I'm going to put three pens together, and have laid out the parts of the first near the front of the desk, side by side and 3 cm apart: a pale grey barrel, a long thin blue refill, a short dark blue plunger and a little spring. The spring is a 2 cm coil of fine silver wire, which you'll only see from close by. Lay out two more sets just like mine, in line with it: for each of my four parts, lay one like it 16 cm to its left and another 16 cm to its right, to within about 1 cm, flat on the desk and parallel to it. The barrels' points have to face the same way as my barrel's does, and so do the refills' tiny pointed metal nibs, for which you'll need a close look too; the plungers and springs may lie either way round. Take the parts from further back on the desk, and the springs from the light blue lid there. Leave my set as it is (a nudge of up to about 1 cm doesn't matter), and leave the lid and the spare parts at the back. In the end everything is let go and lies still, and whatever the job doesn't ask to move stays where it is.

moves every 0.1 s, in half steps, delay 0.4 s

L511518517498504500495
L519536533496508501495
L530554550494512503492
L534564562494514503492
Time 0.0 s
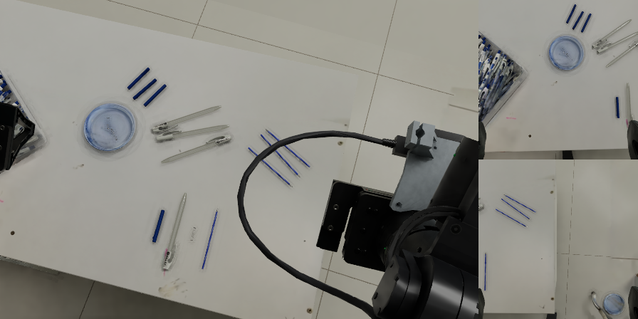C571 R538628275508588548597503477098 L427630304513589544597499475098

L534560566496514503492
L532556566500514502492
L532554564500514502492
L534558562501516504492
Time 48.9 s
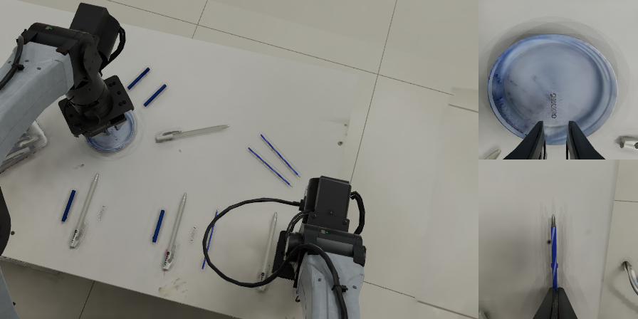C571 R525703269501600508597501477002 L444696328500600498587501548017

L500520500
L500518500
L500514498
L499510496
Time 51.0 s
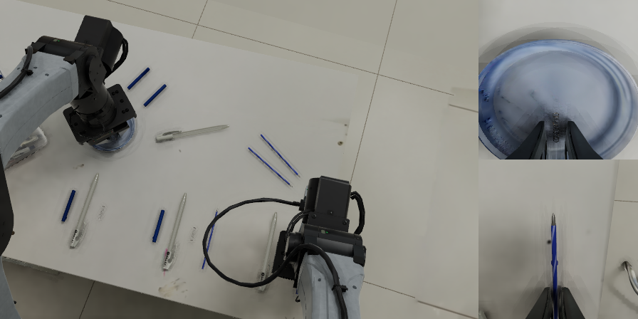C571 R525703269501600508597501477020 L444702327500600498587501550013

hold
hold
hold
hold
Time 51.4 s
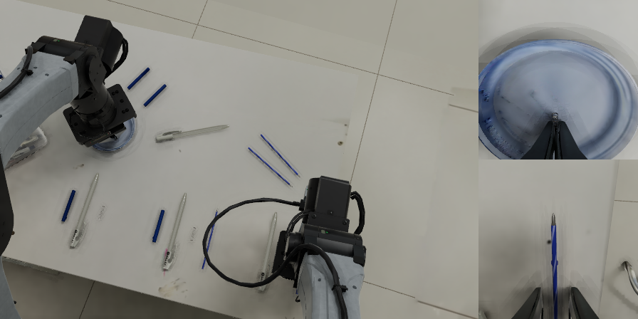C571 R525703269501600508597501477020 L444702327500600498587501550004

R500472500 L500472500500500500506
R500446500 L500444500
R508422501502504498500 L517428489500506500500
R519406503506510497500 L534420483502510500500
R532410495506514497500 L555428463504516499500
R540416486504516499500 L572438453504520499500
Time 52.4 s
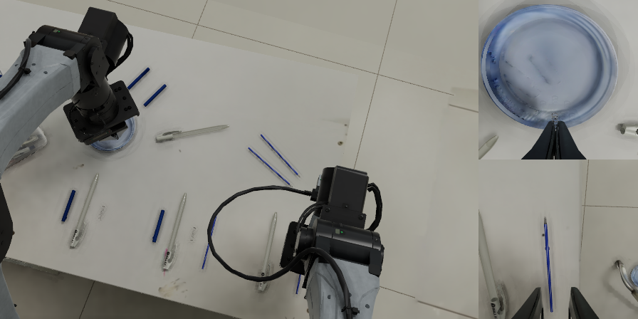C571 R530688270502599513596501471020 L450693323500600496590502544003

R551424486506512497500 L570476445502518500500
R551424488506510497500 L570476445504516497500
R551426486506510497500 L571478447504516497500
R551428486506510497500 L569480445504516497500
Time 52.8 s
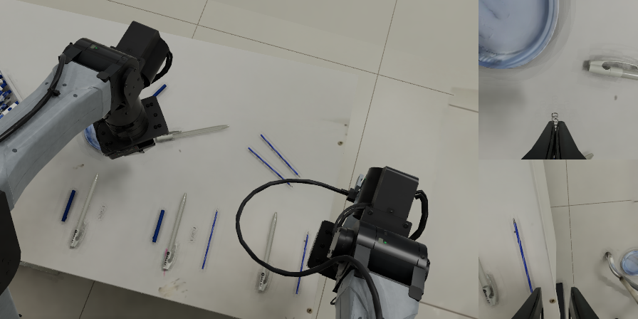C571 R537679268505599515592501462020 L460691316499600496594502535003

R551430488506510497500 L571482447504516497500
R551434488506510499500 L570482445504516497500
R551438490506510499500 L570484445504516497500
R551442490504510499500 L571484447504516497500
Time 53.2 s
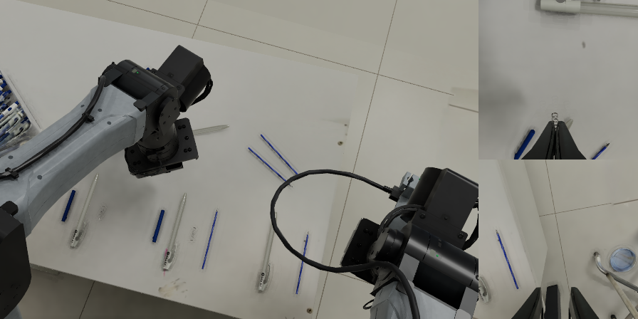C571 R547668267509598518589500453020 L472690307498600496597503525003

R547446493504510499500 L573486448504516497500
R543450493504512499500 L576488452504516497500
R526468496502506502500 L576492454502516498500
R510484498 L574502452500516500500
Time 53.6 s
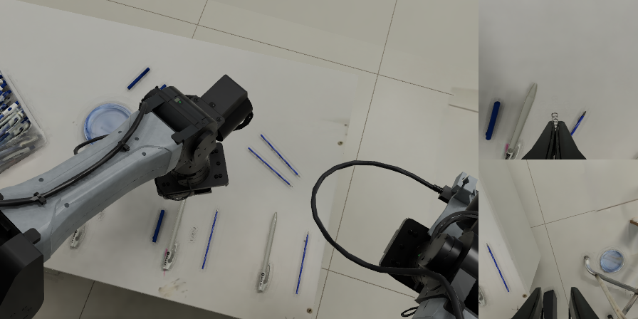C571 R557657265514597522584500446020 L483690298498600496599503515003

R498496502 L571510451498516502500
R499496504 L571512447498518502500
R501496506 L571512449500518500500
R503496506 L569512451500518500500
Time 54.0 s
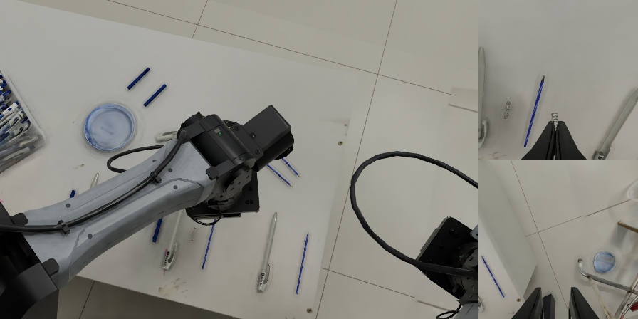C571 R564650264517596523580500440020 L495688290500600498600501505003

R503496504 L562514456500518500500
R500496502 L557518461500518500500
L547520466500518502500
L542522471500518500500
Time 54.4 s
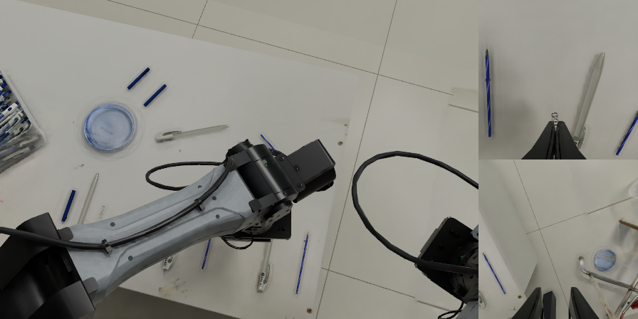C571 R563650264515596522581501441020 L507691280499600498600501493003

L530514481500514500500
L522518487502516500500
L521520493502518498500
L521518495502516498500
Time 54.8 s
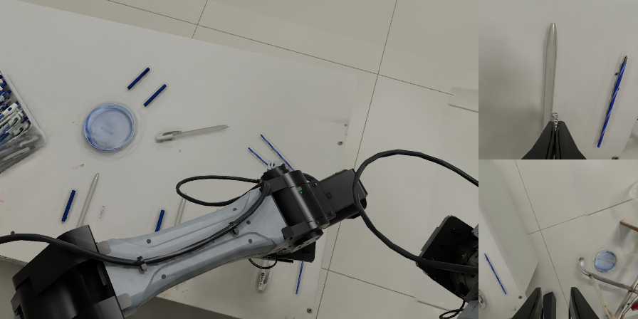C571 R563650264515596523581501442020 L514693275498600498599501486003

L517522495502514498500
L514522496502510498500
L514524496502508498500
L509528495502508500500
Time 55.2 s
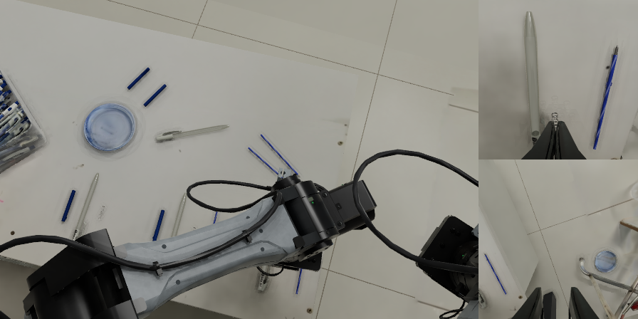C571 R563650264515596523581501442020 L516696273497600497598502481003

L505532493500508502500
L503530493500506502500
L503522493500506502500
L505516493500506500500
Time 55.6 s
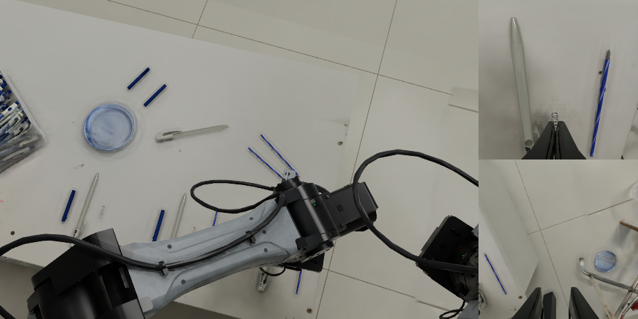C571 R563650264515596523581501442020 L518698274499600498598501479003

L505512493500506500500
L505512493500506500500
L503512493500506502500
L501512494
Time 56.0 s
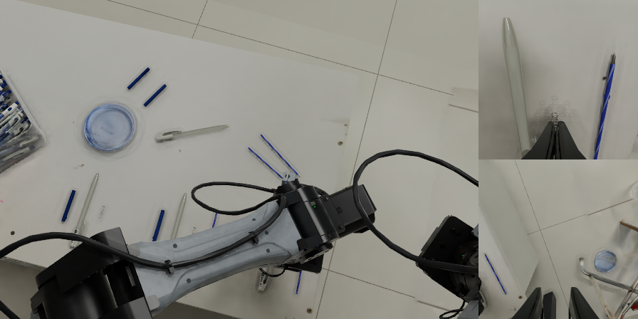C571 R563650264515596523581501442020 L518700273498600498598501479003

L501508496
hold
hold
hold
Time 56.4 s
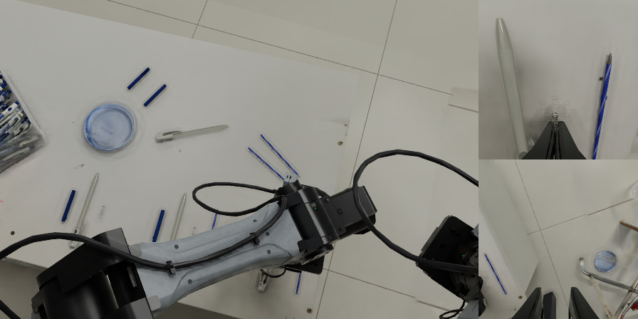C571 R563650264515596523581501442020 L518701273499600498597501478003

hold
L500498502502500500517
L500498502502500500517
L500498502502500500511
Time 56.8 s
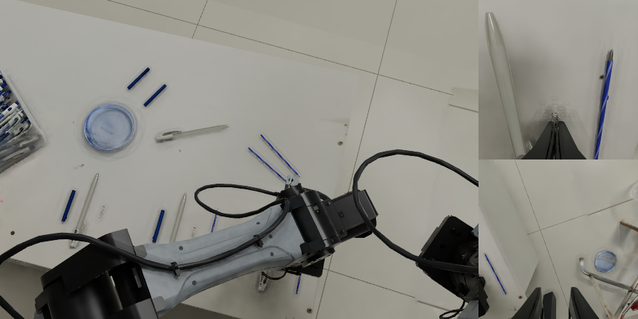C571 R563650264515596523581501442020 L518702272498600498597501476003

hold
hold
hold
L500472502
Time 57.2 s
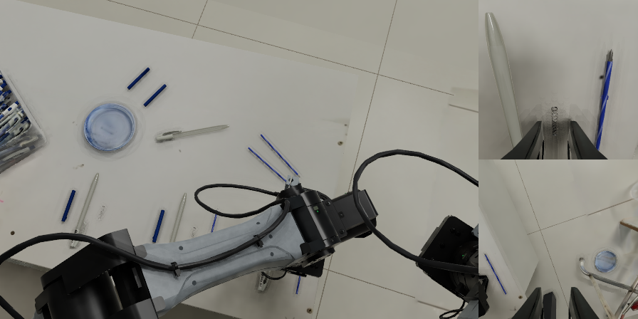C571 R563650264515596523581501442020 L518702272498600498597501476019

L500446500
L487432518502502500500
L475424534504506497500
L456432553506510497500
L444434569505510495500
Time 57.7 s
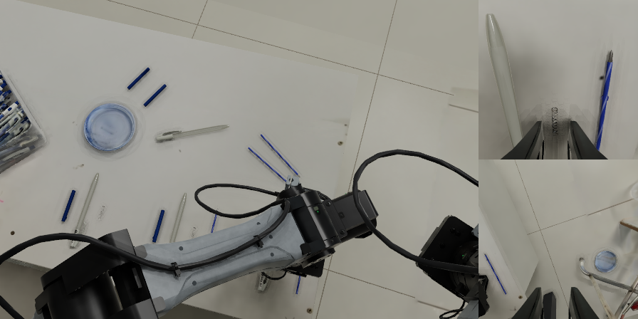C571 R563650264515596523581501442020 L518701273497600498597502476019

L439442578507510495500
L436454574508512497500
L438464568508516497500
L439466566507516495500
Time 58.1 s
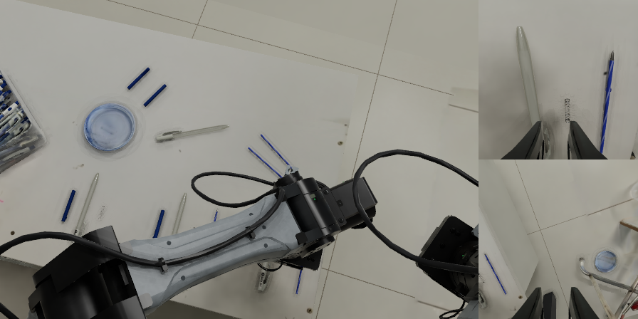C571 R563650264515596523581501442020 L515695278498600499596502472019

L444466571507516493500
L449464575509516491500
L451466576511516490500
L449468575511518492500
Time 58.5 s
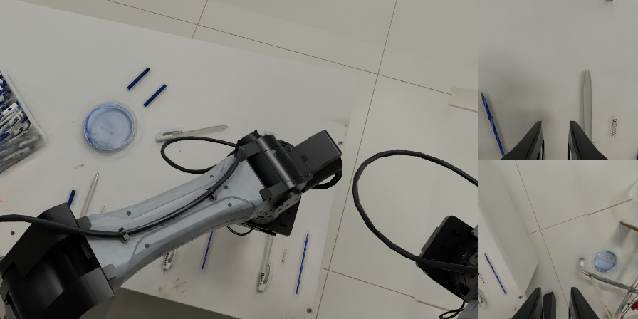C571 R563650264515596523581501442020 L506692288497600501595503469019

L449470575511518492500
L449470575513518490500
L449470575513516490500
L451470576513516490500
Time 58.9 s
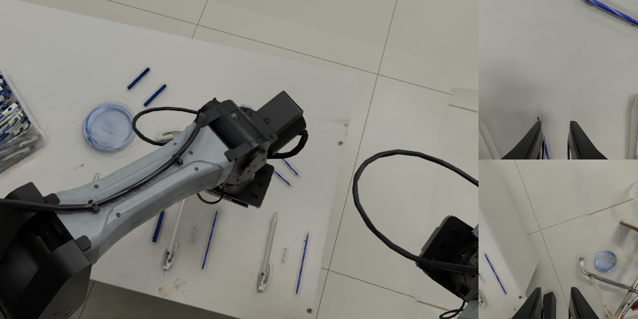C571 R563650264515596523581501442020 L497691299498600502593503464019

L453468578513516490500
L455470578513518490500
L457470579512518488500
L460474583512518488500
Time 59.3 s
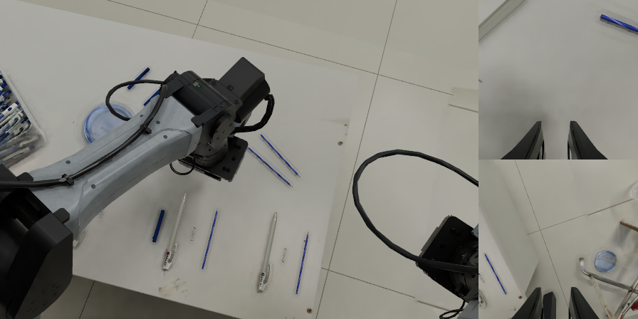C571 R563650264515596523581501442020 L487691310499600504591502458019

L460480583510516488500
L460488583508516489500
L461498577506518489500
L462502572506518489500
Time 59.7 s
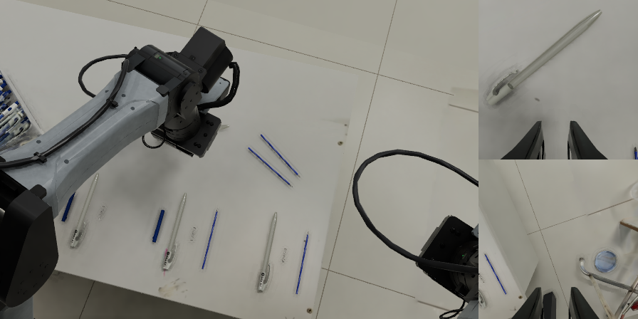C571 R563650264515596523581501442020 L478690320500600507588503453019

L469502565506518489500
L475500562508518489500
L480500558508518487500
L483500551508516487500
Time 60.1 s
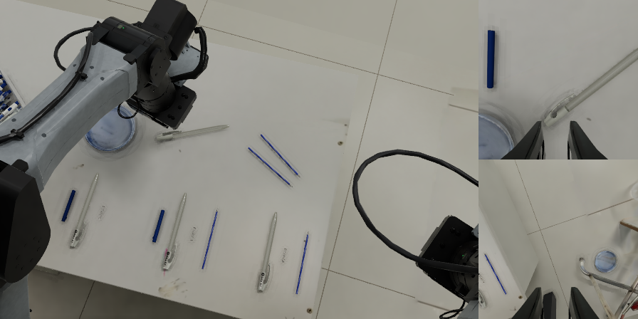C571 R563650264515596523581501442020 L468689333503599511585503447019

L494496539506512487500
L497498535508512489500
L501500534508512489500
L501500530508510489500
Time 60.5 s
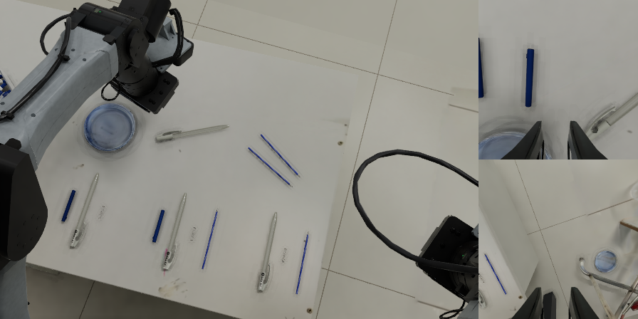C571 R563650264515596523581501442020 L463691340505599512582503442019

L502506526506508487500
L503508522506508487500
L507512517506508487500
L506518511504508489500
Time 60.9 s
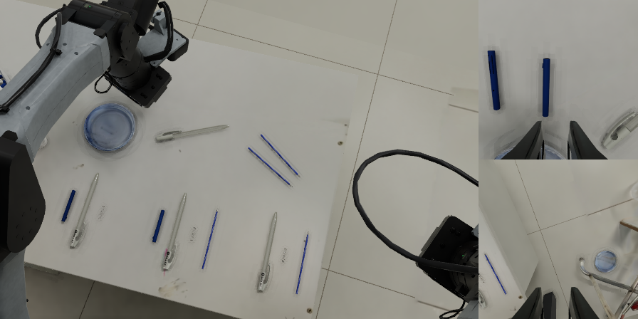C571 R563650264515596523581501442020 L460692343507599513578503438019

L505520509502506490500
L505514509502504490500
L506508511502502490500
L505506509502502490500
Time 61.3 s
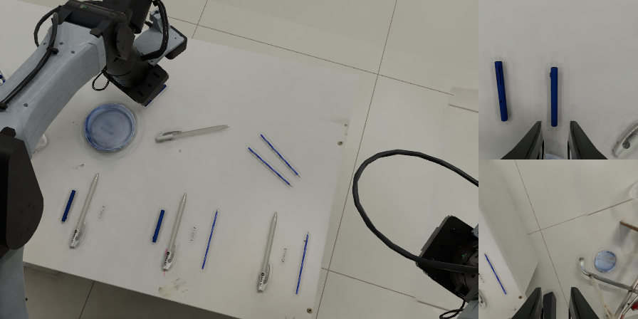C571 R563650264515596523581501442020 L460694345509598515576503435019

L505504507501502492500
L503504508501500492500
L503502506501500492500
L503502506501500492500
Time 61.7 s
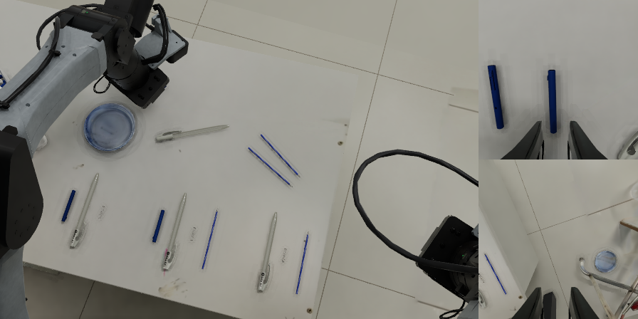C571 R563650264515596523581501442020 L460695345511598516575503433019

L503502504
hold
hold
hold
